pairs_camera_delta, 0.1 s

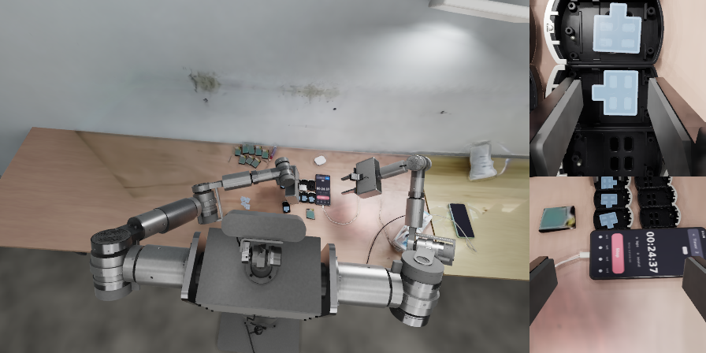R 347 41 1224, -65 30 70, 12 -87 48, 62. L 156 91 1332, 30 48 83, -7 87 -48, 31. Camera 1236, 1 -48 -88

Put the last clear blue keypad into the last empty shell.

R: position x=+0 y=+0 z=+0 rotation rx=-0.1 ry=+0.0 rz=+0.0 grip=-1 | L: position x=-1 y=+0 z=+0 rotation rx=+0.1 ry=+0.0 rz=+0.1 grip=+7
